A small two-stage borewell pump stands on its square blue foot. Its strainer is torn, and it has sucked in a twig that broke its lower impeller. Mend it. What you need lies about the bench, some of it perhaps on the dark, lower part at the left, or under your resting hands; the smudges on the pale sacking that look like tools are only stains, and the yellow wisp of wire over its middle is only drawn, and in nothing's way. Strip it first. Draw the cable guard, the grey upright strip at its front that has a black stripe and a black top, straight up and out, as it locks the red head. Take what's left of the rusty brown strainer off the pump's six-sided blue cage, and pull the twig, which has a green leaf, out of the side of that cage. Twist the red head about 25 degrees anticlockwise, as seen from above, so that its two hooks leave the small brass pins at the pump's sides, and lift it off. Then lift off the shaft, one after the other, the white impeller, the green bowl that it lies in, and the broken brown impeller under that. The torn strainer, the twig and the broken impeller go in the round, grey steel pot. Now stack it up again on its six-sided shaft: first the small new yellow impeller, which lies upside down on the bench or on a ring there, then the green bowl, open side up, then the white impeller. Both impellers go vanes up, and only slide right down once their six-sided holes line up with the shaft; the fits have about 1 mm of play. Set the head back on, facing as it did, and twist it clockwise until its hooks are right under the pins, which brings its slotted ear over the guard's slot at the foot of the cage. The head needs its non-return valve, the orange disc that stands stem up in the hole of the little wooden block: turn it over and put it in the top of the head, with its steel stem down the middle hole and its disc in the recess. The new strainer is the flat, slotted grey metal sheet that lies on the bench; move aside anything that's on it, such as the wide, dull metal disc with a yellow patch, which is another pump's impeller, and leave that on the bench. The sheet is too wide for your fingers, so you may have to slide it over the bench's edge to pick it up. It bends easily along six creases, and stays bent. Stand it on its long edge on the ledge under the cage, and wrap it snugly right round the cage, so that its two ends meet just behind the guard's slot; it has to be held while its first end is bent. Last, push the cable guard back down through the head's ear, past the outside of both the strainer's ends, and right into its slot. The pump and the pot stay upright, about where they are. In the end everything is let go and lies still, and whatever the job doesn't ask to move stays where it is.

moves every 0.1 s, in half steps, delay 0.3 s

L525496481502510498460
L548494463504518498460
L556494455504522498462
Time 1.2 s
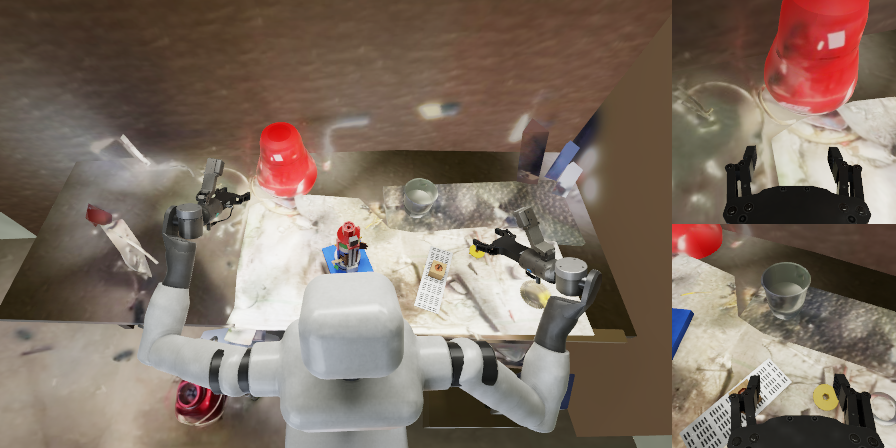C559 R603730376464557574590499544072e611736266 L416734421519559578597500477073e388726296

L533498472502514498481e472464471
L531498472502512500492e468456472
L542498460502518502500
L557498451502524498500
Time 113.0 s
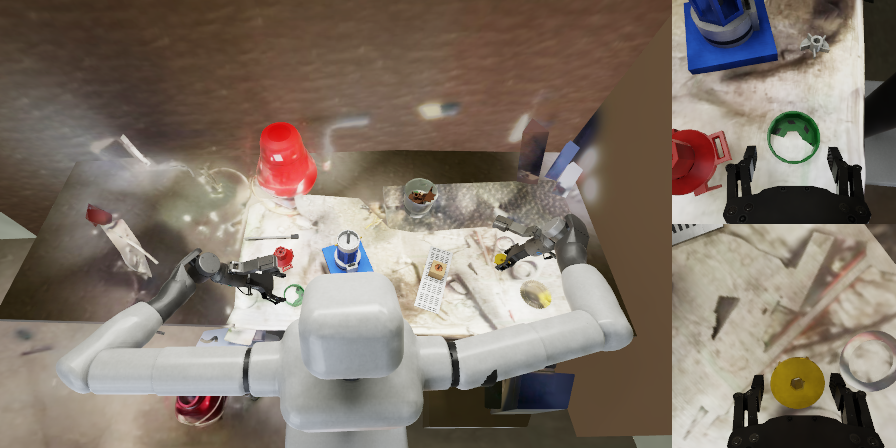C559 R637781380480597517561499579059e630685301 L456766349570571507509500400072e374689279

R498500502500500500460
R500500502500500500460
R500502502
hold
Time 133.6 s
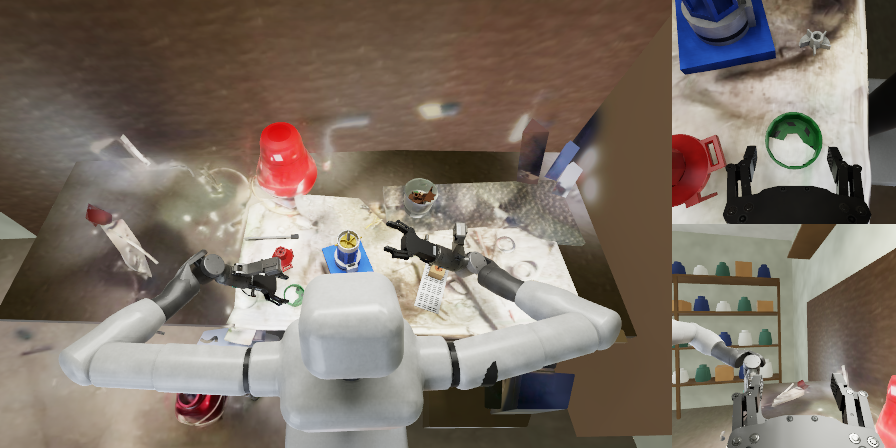C559 R528704362411458515516500599067e630691301 L458770350570571506508501400072e375689282

hold
L508520500500496500500
L514534497
L514536491498496500500
L508524496
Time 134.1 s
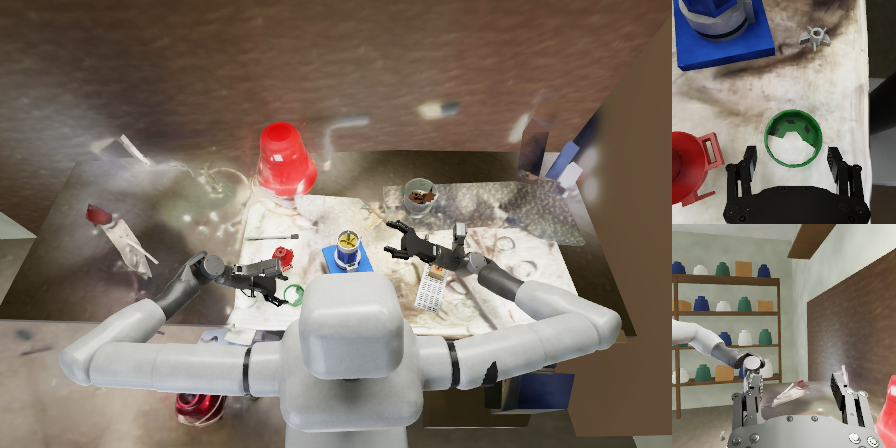C559 R528704362411458515516500599067e630691301 L458771349570571506508500400072e375689282

L512518497
L514514499
L512512499
L508508500
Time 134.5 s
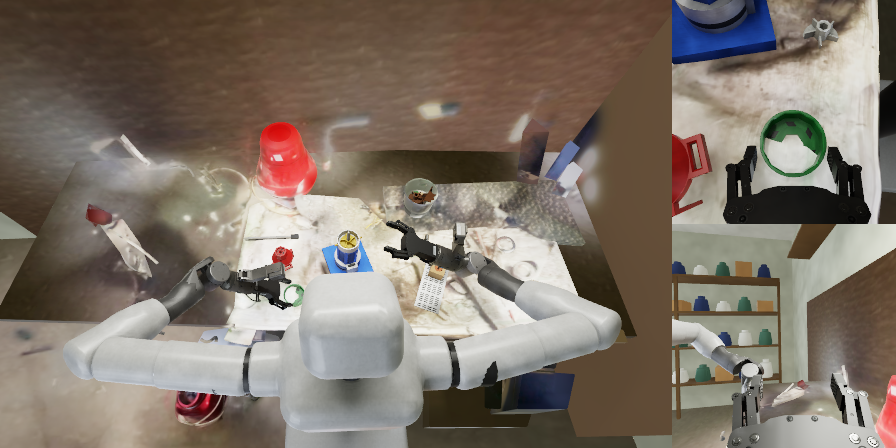C559 R528704362411458515516500599067e630691301 L460777349570571508511501401072e375689285

L508508500
L510508499
L510510499
L510510499
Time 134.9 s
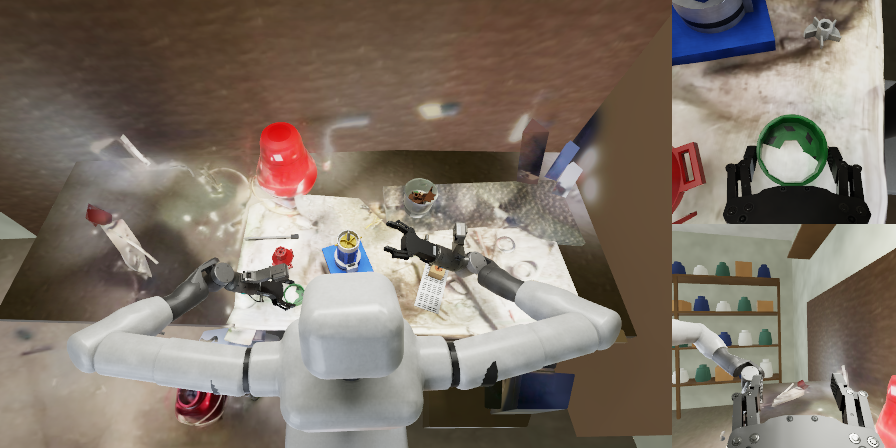C559 R528704362411458515516500599067e630691301 L462779349570571508511501401072e375689288

L506506500500500498460
L502502500500500498460
L500500500500500500460
L500500500498500500460
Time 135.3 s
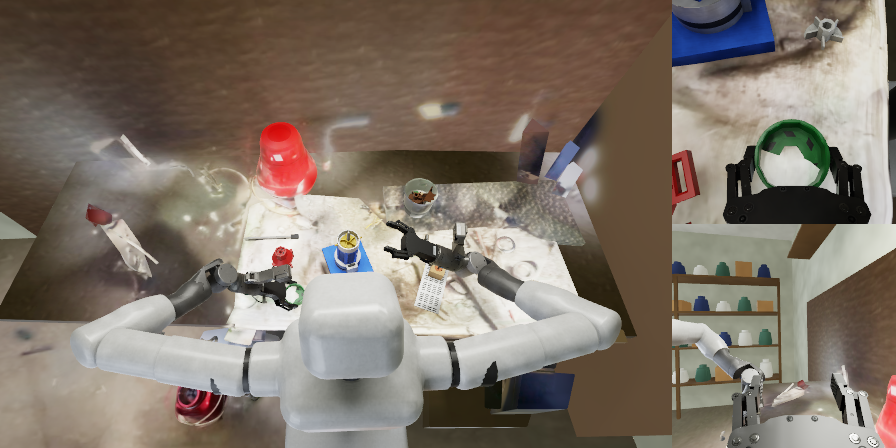C559 R528704362411458515516500599067e630691301 L464781349570571508511501401071e376690290

L500500500498500500460
hold
hold
hold
